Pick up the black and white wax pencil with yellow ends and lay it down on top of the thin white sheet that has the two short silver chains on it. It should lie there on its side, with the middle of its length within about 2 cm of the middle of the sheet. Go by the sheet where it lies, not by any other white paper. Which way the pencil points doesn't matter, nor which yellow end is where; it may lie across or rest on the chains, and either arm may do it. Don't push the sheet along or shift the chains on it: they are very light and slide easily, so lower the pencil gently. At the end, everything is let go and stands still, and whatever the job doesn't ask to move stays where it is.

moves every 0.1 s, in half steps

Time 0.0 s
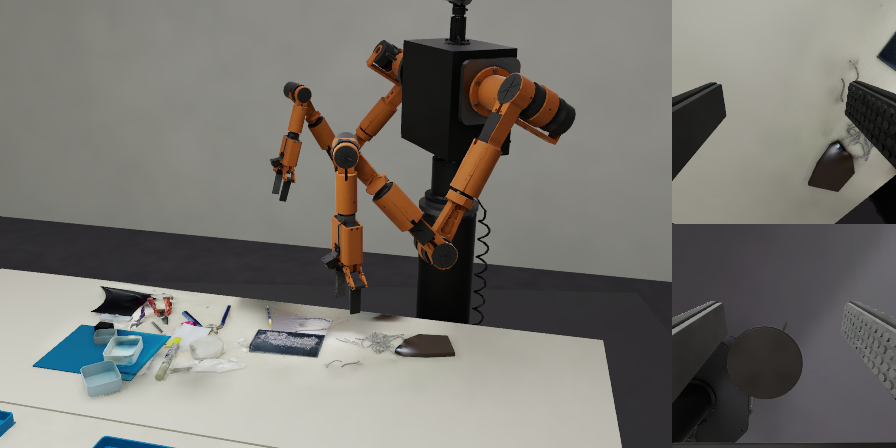C520 R451676781476596489465502594072e502658823 L504673589501600502463499593072e553646602

R499502491500496500500e499500497
R496508471497488497500e494500487 L506504502
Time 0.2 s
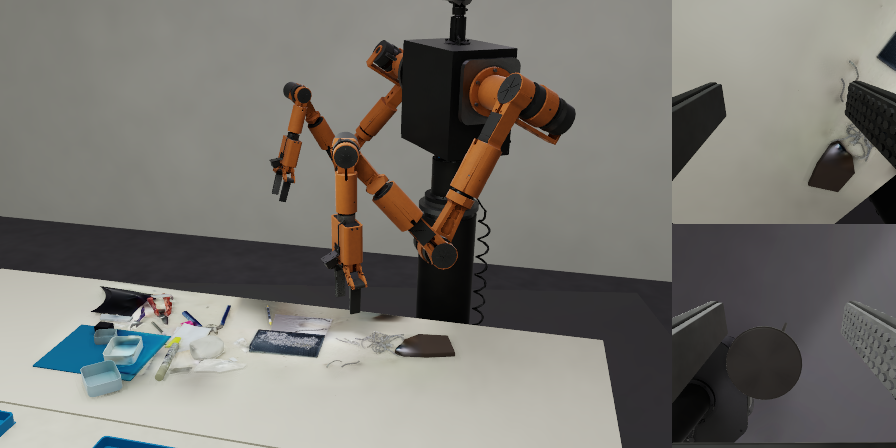C520 R450676781476596489464501593072e501658822 L504673589501600502463499593072e553646602

R489516438496478494500e489500472 L506504502
R485524407496466494500e482498457 L504502501
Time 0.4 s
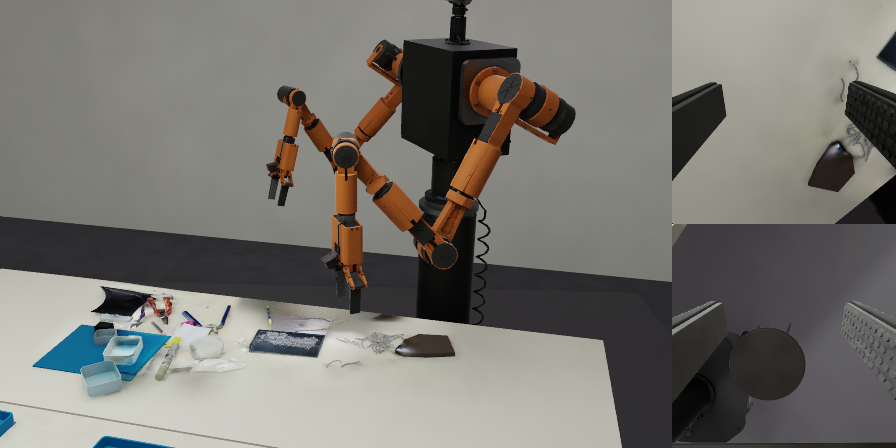C520 R448679772479597485453503588072e500658818 L504673589501600502463499593072e553646602

R488532383494456493500e479496447
R492536361492450493500e475492440
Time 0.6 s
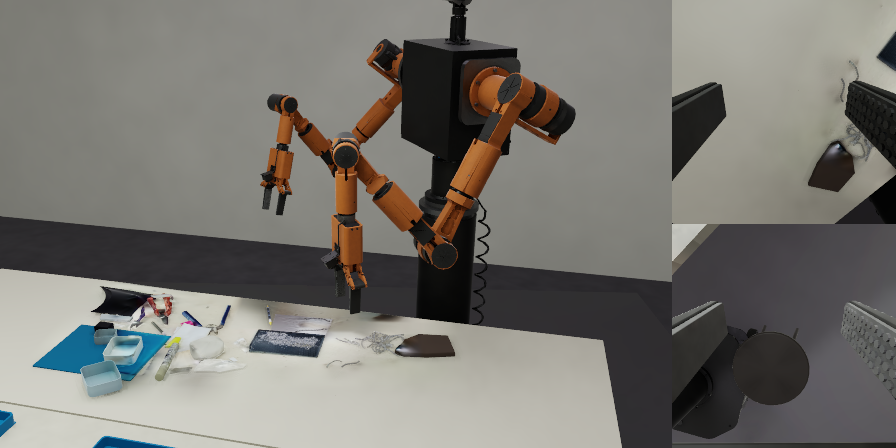C520 R447683758485597480438507578072e497657812 L504673589501600502463499593072e553646602

R497538346492446493500e472488430
R504542338493444495500e470484425
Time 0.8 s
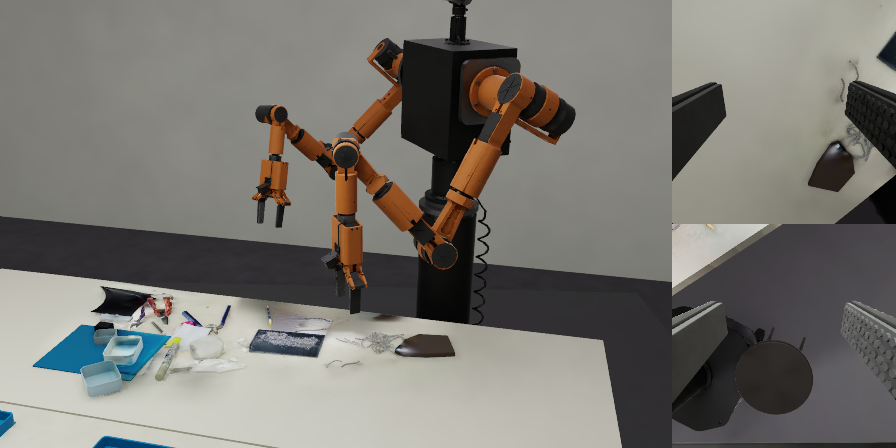C520 R447687741492596475423510563072e494656805 L504673589501600502463499593072e553646602

R512546336495442496500e470478421
R518548342496442499500e470474421
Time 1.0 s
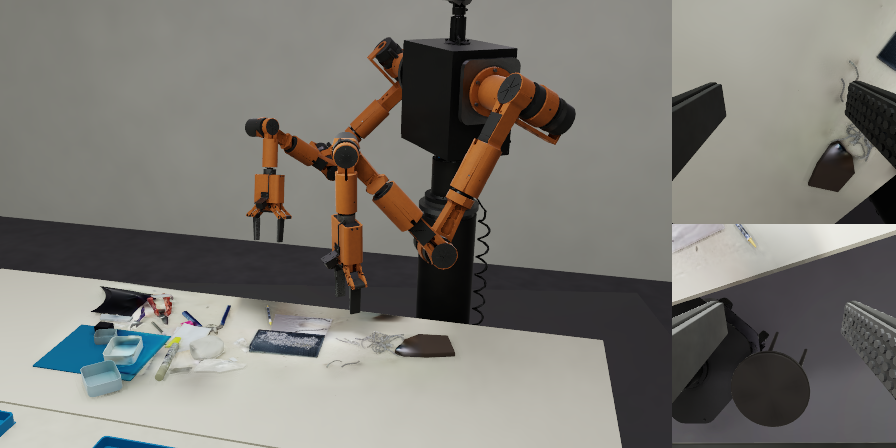C520 R448693723499596473411511543072e491653796 L504673589501600502463499593072e553646602

R520550352499446502500e473470422
R522552372500450504500e476468425
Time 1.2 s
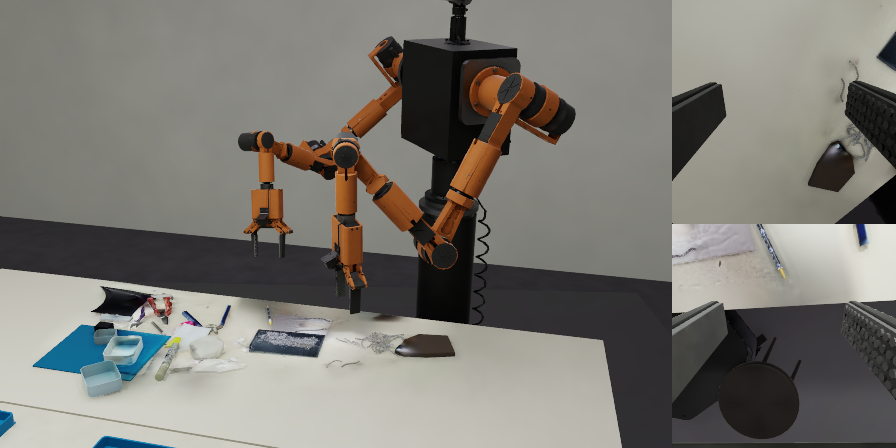C520 R450699708503596473403510524072e488650788 L504673589501600502463499593072e553646602

R518552387502452505500e481466431
R512550409504458508500e481466435
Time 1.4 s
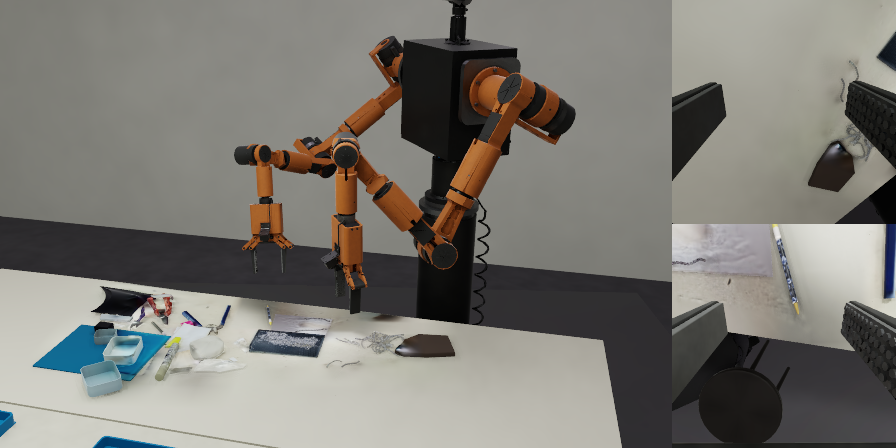C520 R451705697505597475400507506072e486646780 L504673589501600502463499593072e553646602

R505546429504466508500e486468446
R499540444504472508500e488470451
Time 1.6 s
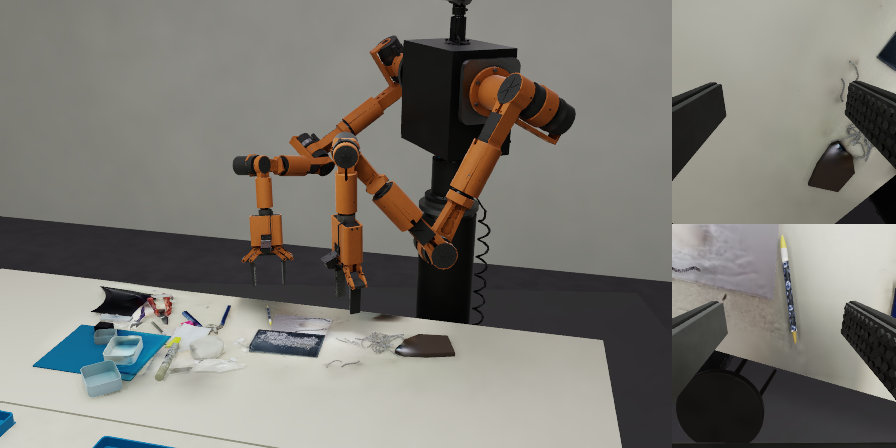C520 R451710690505597477400503494072e484643775 L504673589501600502463499593072e553646602

R496530460504476508500e491474460
R494522475504484506500e494480470
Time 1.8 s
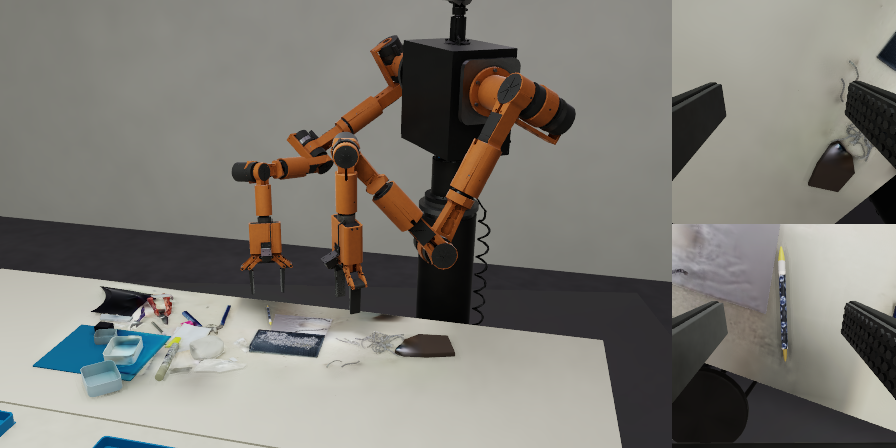C520 R451713687504598479401501487072e484641772 L504673589501600502463499593072e553646602

R497510486503492503500e498488482
R502502494e500498494
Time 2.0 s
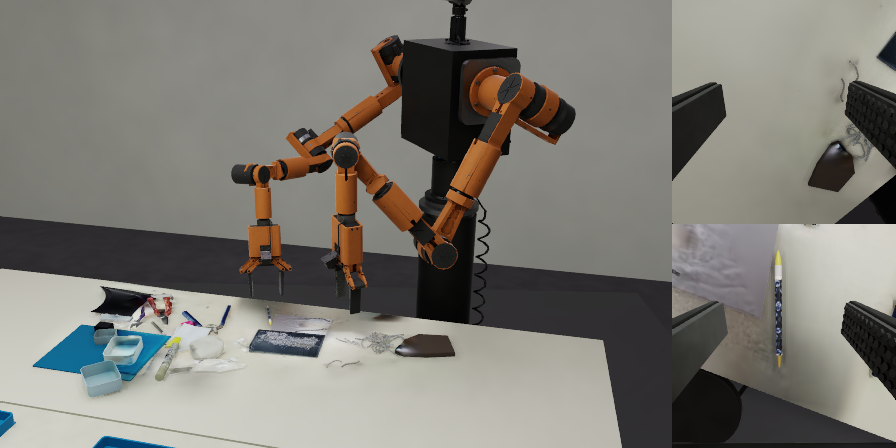C520 R450714685502598480401499483072e483639769 L504673589501600502463499593072e553646602

hold
hold
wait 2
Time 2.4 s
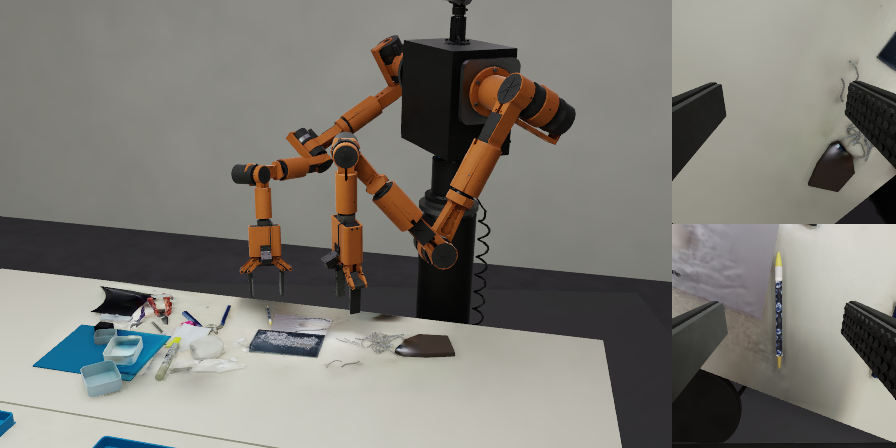C520 R450714685502598480401499483072e483639769 L504673589501600502463499593072e553646602

R501506509506500500460
R500512517515500501460
